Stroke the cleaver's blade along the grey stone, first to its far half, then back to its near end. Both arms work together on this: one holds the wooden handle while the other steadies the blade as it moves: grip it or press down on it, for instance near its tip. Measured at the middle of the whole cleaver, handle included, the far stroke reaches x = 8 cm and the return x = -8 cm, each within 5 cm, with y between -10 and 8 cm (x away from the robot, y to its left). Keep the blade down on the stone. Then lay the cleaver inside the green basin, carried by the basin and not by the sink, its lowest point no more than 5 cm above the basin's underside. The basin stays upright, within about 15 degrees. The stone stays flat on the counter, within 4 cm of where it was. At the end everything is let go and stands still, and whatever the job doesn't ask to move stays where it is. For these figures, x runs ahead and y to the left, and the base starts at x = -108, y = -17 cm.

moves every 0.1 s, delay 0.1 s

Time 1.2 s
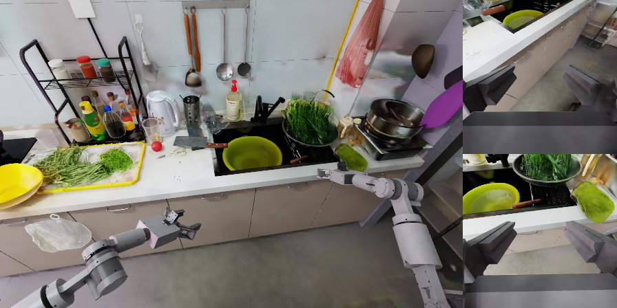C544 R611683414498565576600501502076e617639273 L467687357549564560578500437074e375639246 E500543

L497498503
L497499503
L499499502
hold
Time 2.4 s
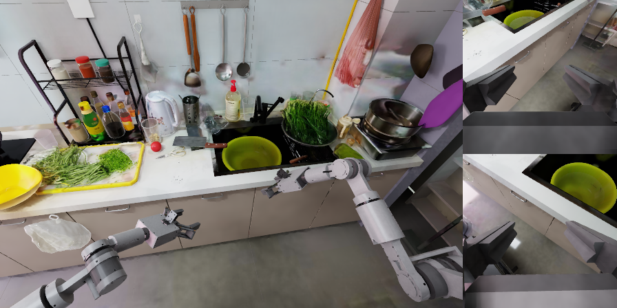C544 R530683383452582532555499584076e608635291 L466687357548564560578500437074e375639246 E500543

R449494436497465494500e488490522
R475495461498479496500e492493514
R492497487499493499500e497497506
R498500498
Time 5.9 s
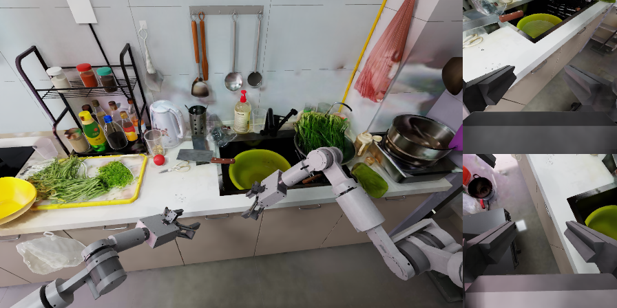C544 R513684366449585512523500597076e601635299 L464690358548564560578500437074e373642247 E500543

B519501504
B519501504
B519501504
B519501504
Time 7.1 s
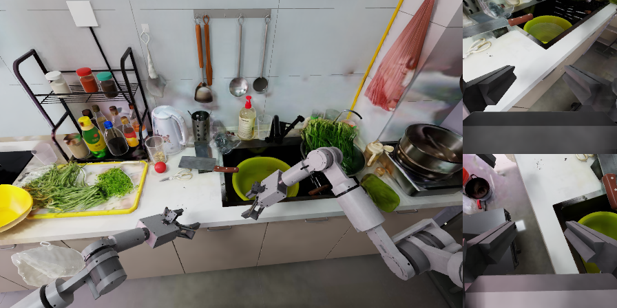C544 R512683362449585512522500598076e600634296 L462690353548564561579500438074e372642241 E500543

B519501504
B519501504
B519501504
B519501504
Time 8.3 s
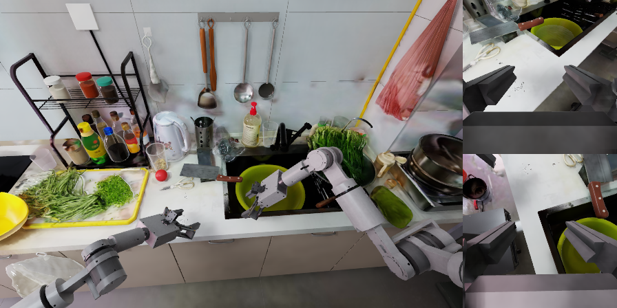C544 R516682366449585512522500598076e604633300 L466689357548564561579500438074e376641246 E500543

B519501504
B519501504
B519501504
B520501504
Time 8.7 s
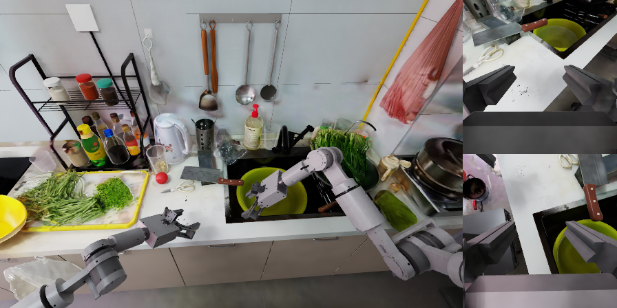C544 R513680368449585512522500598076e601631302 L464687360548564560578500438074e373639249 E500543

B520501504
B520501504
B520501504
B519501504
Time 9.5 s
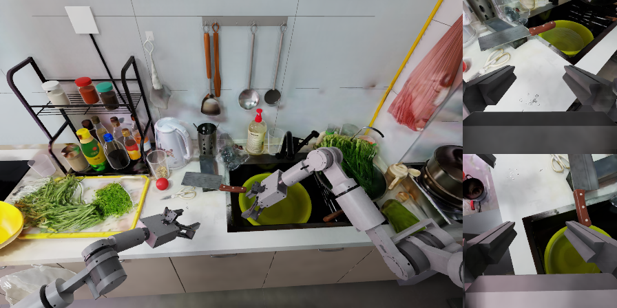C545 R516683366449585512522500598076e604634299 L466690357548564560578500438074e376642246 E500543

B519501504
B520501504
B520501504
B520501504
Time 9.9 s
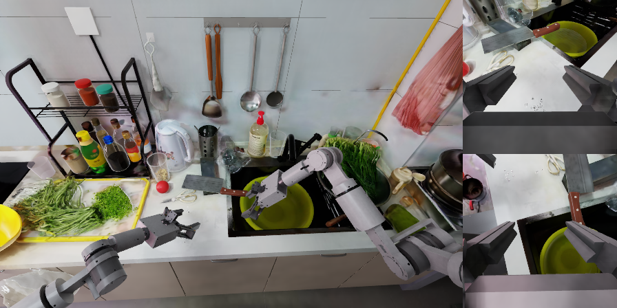C544 R515682366449585512522500598076e603633300 L465688358548564561578500438074e375640247 E500543

B520501504
B519501504
B519501504
B519501504
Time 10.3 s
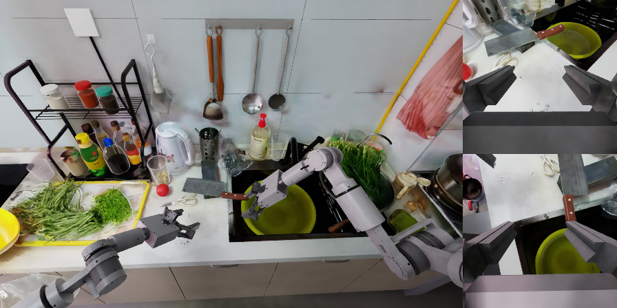C544 R516683366449585512522500598076e604634299 L467689357548564561578500438074e376641246 E500543

B519501504
B519501504
B519501504
B520501504
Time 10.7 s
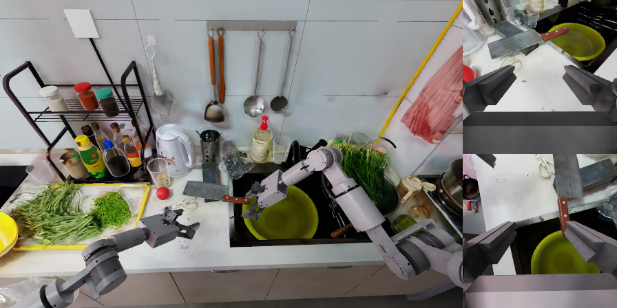C544 R515681372449585511520500598076e605632307 L466688362547564561579500439074e378640250 E500543

B520501504
B520501504
B520501504
B519501504
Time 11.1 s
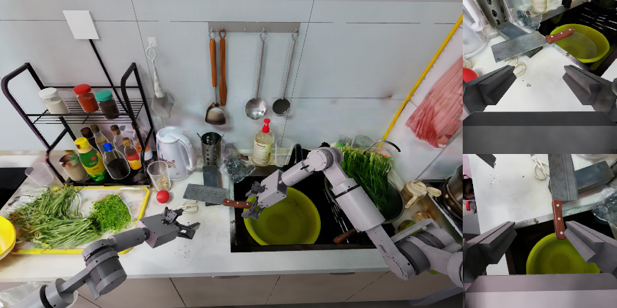C544 R513683365449585512522500597076e601634298 L464690357548564560578500438074e373642246 E500543

B519501504
B519501504
B519501504
B519501504
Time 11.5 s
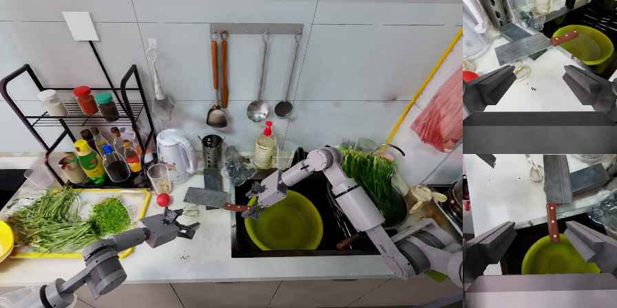C544 R515684364449585512522500598076e604635298 L466691356548564561579500438074e376643244 E500543

B520501504
B520501504
B520501504
B520501504
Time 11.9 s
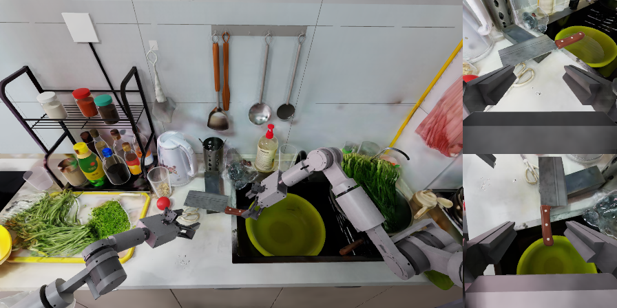C544 R513680368449585511521500598076e602631303 L464687359547564561579500439074e375639247 E500543

B514501503
B509501502
hold
hold
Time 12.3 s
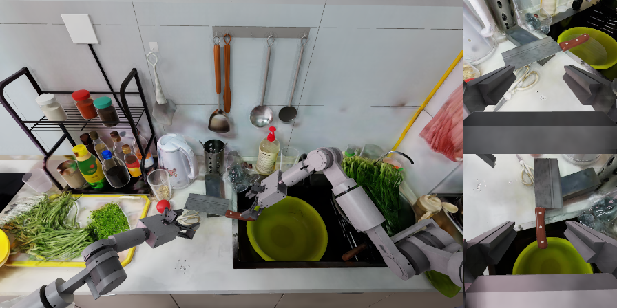C544 R517684368449585512522500598076e605635302 L468691360548564560578500438074e377643249 E500543

hold
hold
R498504501 L502502505501500499461
R496507502 L504503509503500498461
R496508502500499500500 L505503511503500497472
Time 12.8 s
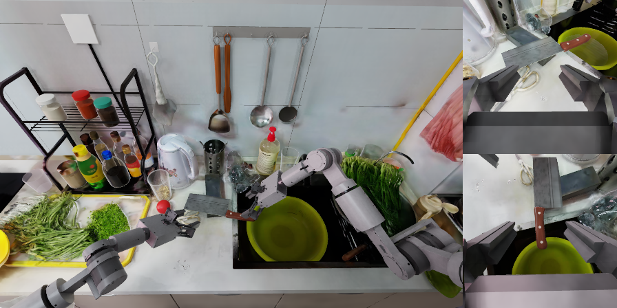C544 R517686369449585512523500597076e605635302 L468692361548563561578500438054e377643249 E500543

R495509502 L506502511503500497491
R495509502 L506502511504500497505
R495509501 L506503511504499497500
R495509501 L506502511503499497500e501501506
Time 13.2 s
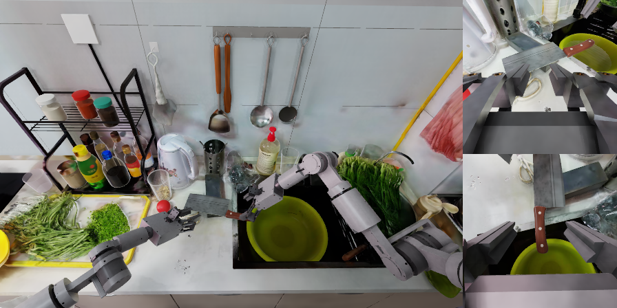C544 R515690369449585511522500598076e604635301 L470693367551556565579500438033e379643249 E500543

R495508502 L506502511503500497500e499501508
R495508502501499500500 L505502512504500498500
R495509502 L506502511504500498500
R496509501 L507502511504500497500
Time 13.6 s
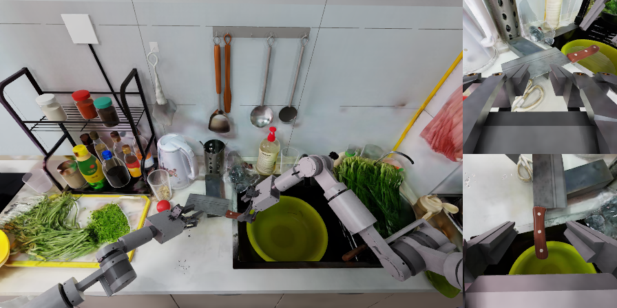C544 R513694370449585512521499598076e602635301 L473694371553551568579500439033e381644251 E500543

R496509501 L506502511503500497500
R495509502 L506502511503500497500
R496508501 L506502511504499497500
R498505501 L504501506
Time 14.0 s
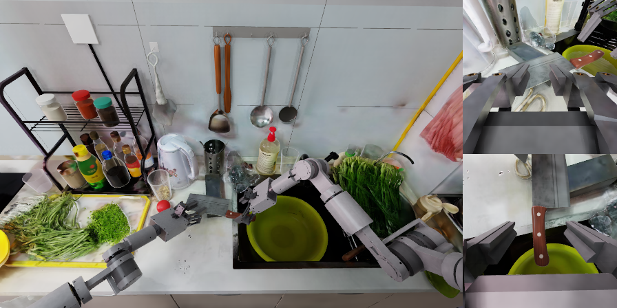C544 R511698370449585512521499598076e601635301 L475695376554545571580500439033e384644252 E500543

R498505501500499500500 L504501505501500499500e500500505
R498506501 L504501508502500499500e501501507
R498506500 L503501508503500499500
R498506500 L503502506502500498500
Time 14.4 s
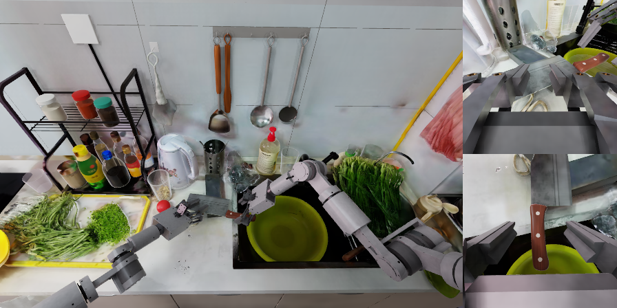C544 R511701371449585511520499598076e600635301 L476696379555542572580500440033e387645252 E500543

R498505500 L504502505502500499500
R499505500 L504501505502500499500
R500504500 L503501505
R500504500 L502502504501500499500
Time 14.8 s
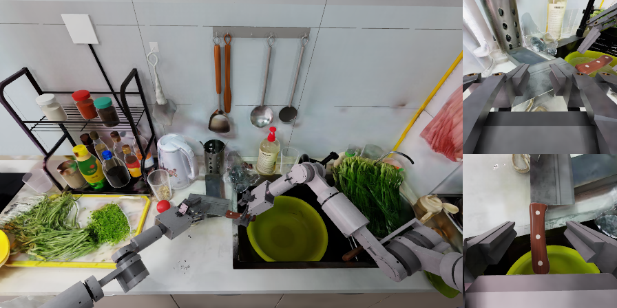C544 R510703371449585511520499598076e600635301 L478697381555539573580500440033e390645253 E500543

R499504500 L503502504
R500504500 L503502503
R500503500 L502501503501500499500
R500502500 L501501503
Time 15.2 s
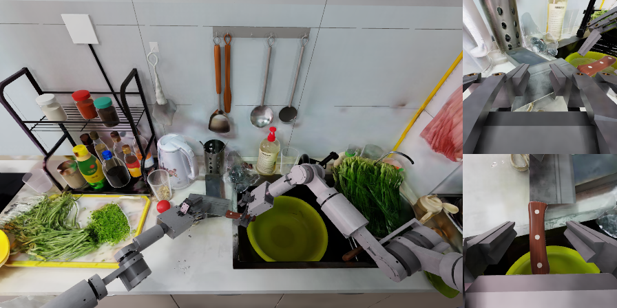C544 R510704371449585512520499598076e600635301 L479698382556538574580499440033e393645254 E500543

R500502500 L502501502
R500502500 L502501502
R500502500 L502501502501500500500
R499502500 L502502502
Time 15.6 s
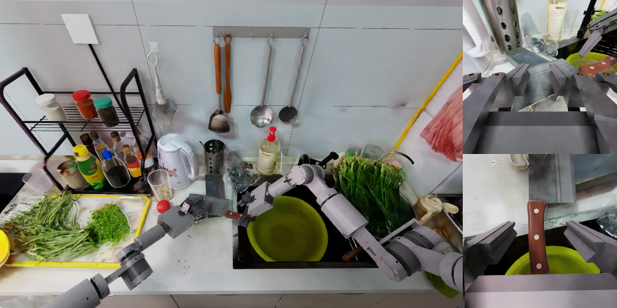C544 R510705372449585512520499598076e600635301 L479698383556537574580500440033e394645254 E500543

R499503500 L502502502
R500503500 L502501502501500499500
R500502500 L501501502
R500502500 L501502502
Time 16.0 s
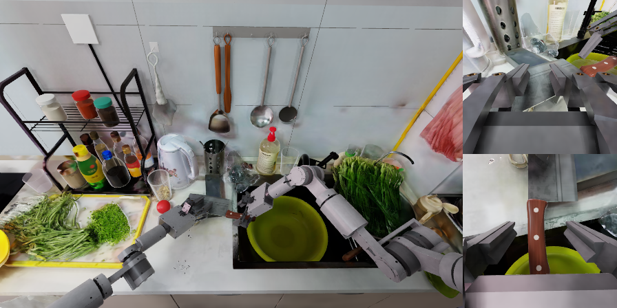C544 R510706372449585512520499598076e600635301 L480699384556536575580500440033e396645254 E500543

R500502500 L502501503
R500502500 L502501502
hold
hold
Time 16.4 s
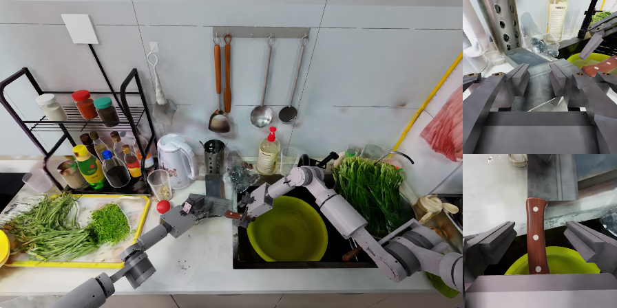C544 R510707372449585512520499598076e599635301 L480700385556536575580500440033e397645255 E500543

hold
hold
R500501500500500499460
R500500500500500500460 L500502500
R500500500500500500460 L500502500
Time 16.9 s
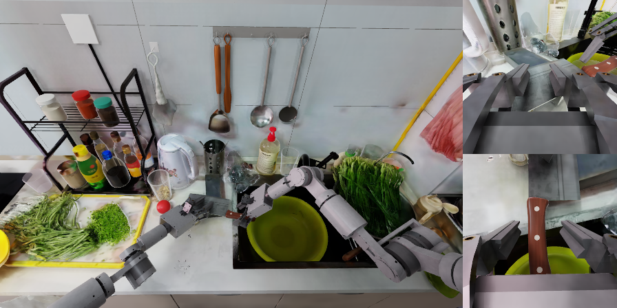C544 R510707371449585511520499598055e599635301 L480700385556536575580500440033e397645255 E500543

R501501499500500500460 L500502500
R500500500500500500474 L500502500
R500500500500500500475 L500502500
R500500500500500500475 L500502500
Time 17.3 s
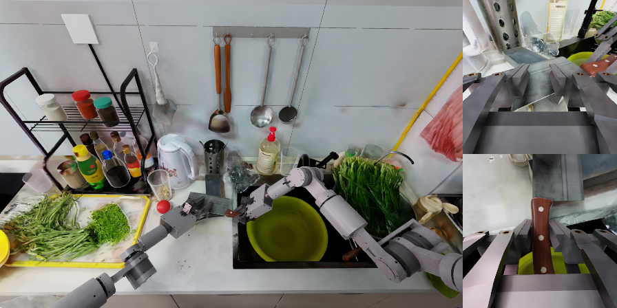C544 R510707371449585511520499598026e599635300 L480701385556535575580500440033e398645255 E500543

R500500500500500500475 L500502500
hold
hold
hold
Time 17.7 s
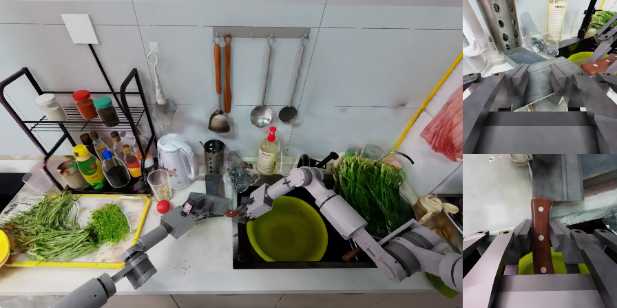C544 R510707371449585511521499598026e599635301 L481701385557535575580500440033e398645255 E500543

hold
R501499501 L500501501
R501498503501499500490 L501500501
R501498505 L502500504
R502499507 L502500506
R503500509 L502499508
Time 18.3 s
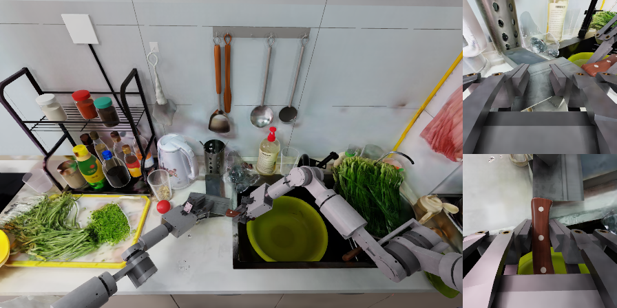C544 R510707372449585511519499598026e599635301 L481701386557535575580500440034e399645257 E500543

R503500510 L503500510
R503500511 L504500512
R504499513 L504499513
R505499513 L504499513
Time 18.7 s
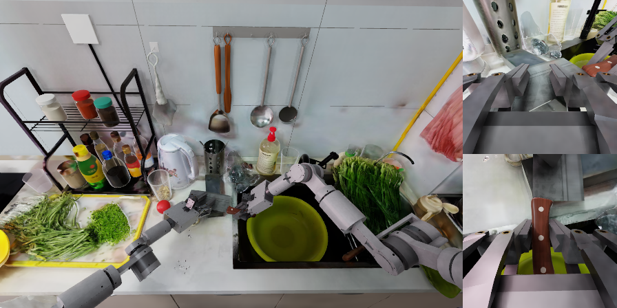C544 R511707375448585511518499598026e599633304 L483701391557535575580500440034e400645261 E500543

R504500513 L504500512
R504500513 L505500512
R504499513 L505499513
R504499514 L504499513
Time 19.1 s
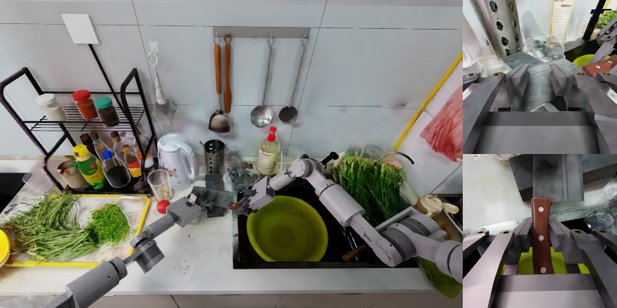C544 R513707381449585511518499598026e599631308 L484701396557535575580501439034e402645266 E500543

R504500513 L504499513
R504500513 L504500513
R504499514 L504499513
R504499513 L505499513
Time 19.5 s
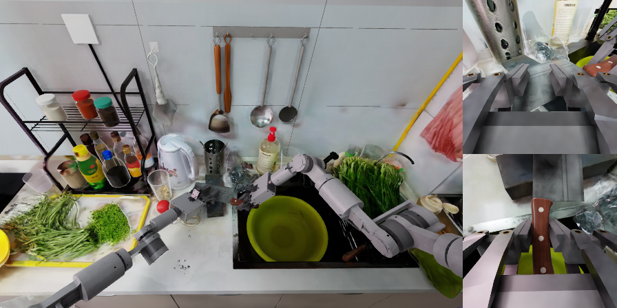C544 R515707387449585510518499598026e598628313 L486701402556535575580501439034e405644272 E500543

R504499513 L505499513
R504499514 L505498513
R504499514 L504499512
R504499512 L504499511
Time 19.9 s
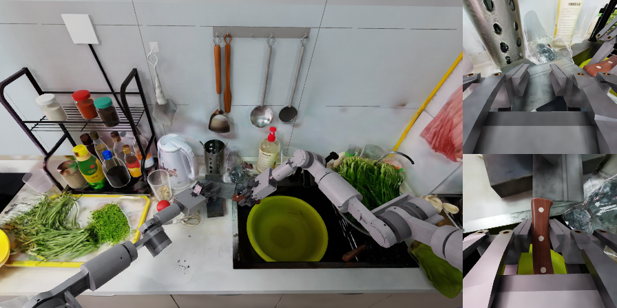C544 R516707392449585511518499598027e597625316 L488701407556535575580501439034e407643277 E500543

R503499510 L504499511
R502500506 L502501506
R501500501 L501502502
R499500495499501500490 L500502496
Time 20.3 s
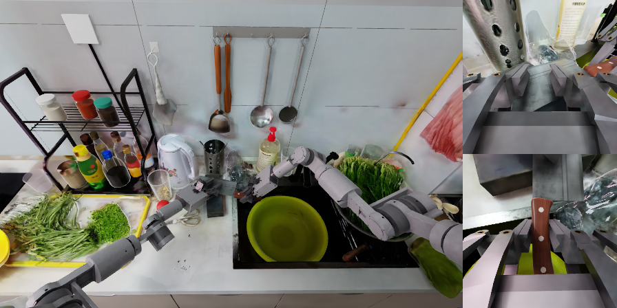C544 R518707395449585511518499598026e597623319 L489701411556535575580501439034e409642280 E500543

R498500491 L499501491
R498500489 L498502488
R498501487 L498502487
R498500487 L498501487
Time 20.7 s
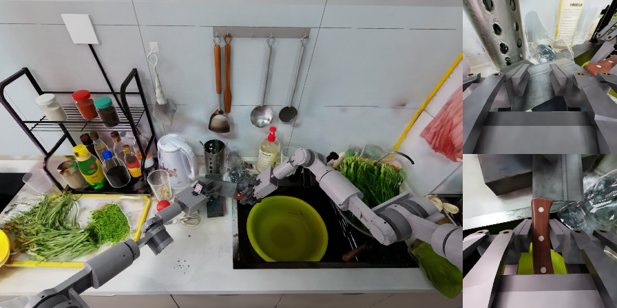C544 R518707392449586511519498598026e598625316 L488701407556534575580501440034e408642277 E500543

R498500487 L497502486
R498501486 L497502486
R498500486 L498501487
R498500487 L498501486
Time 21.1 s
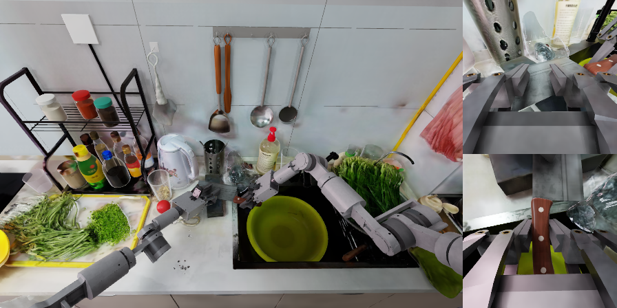C544 R517707387449585512520499598026e600628312 L487701402556534575580500440034e407644271 E500543

R498500487 L497502486
R498500486 L497502486
R498501486 L498502486
R498501487 L497502486
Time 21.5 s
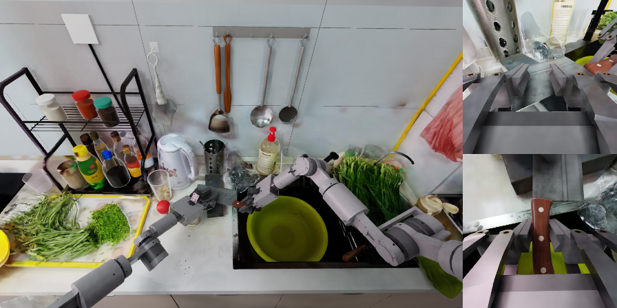C544 R517707382449585512520499598026e601632307 L486701396556534575580500440034e405645266 E500543

R498500487 L497502486
R498500486 L497502486
R498500487 L498502487
R498500487 L498502487
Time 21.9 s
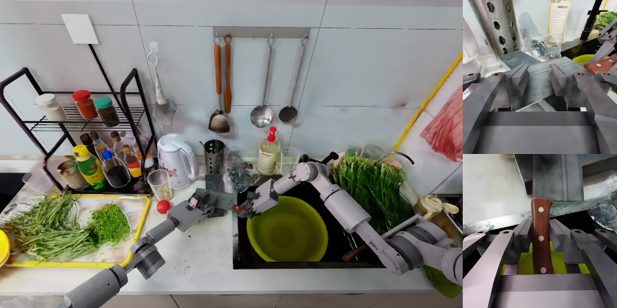C544 R516707376449585512520499598026e602634303 L485701391556534575580500440034e404645260 E500543

R498500488 L497501488
R499501491 L498503491
R499501492 L498502492
R498500491 L498501491
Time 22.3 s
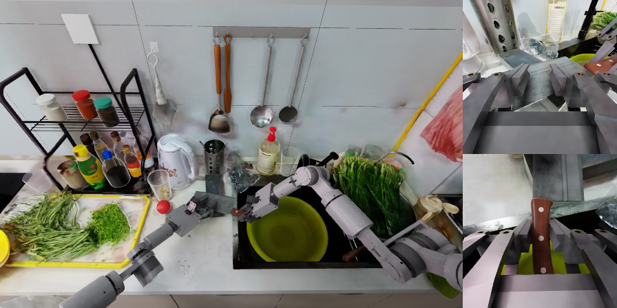C544 R515707372449585512520499598026e603636300 L484701387556534575580500440034e403645256 E500543

R498500491 L498502491
R499500495 L499502494
R500500495 L499502494
R499500493 L499502494
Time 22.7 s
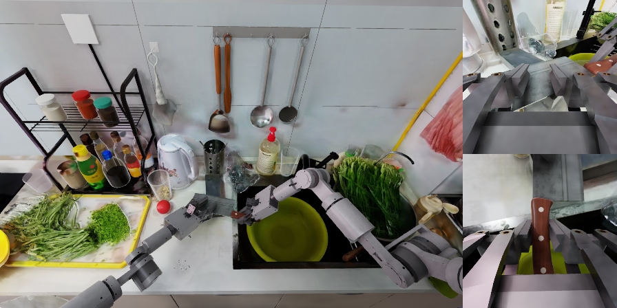C544 R515707369449585512520498598026e603637298 L484701384556534575580500440034e403645253 E500543

R499501493 L499502494
R499500494 L498502494
R499500495 L498502495
R499501496 L499501495
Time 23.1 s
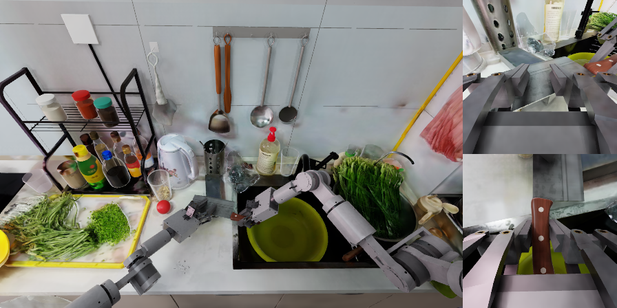C544 R514707367449585512520499598026e604638296 L484701382556534575580500440034e403645251 E500543

R499500495 L499501495
R499500495 L499502496
R499501496 L499502496
R500500497 L499501496
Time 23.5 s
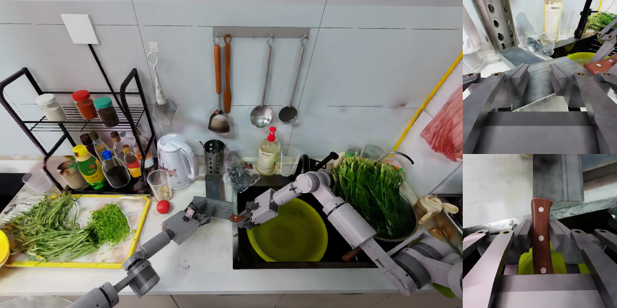C544 R514707365449585512520498598026e604638295 L483701380556534575580500440034e402645249 E500543

R499500496 L499501496
R499500496 L499502496
R500500497 L499502497
R499500497 L500501497
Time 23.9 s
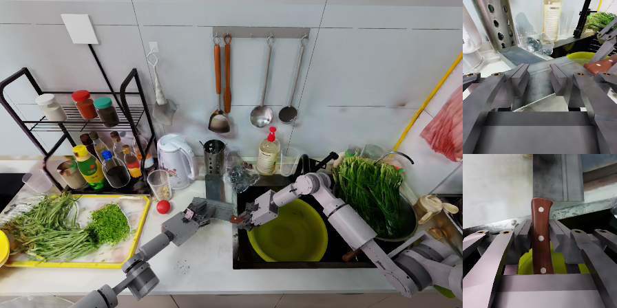C544 R514707364449585512520498598026e604639294 L483701379556534575580500440034e402645248 E500543

R499500497 L499502497
R499500496 L499502496
R499500496 L499501496
R500501496 L499502496
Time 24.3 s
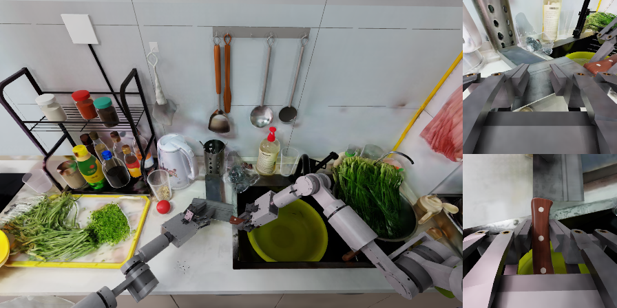C544 R514707363449585512520498598026e604639293 L483701378556534575580500440034e402644247 E500543

R500501497 L499502497
R499500498 L499502498
L499502499
hold
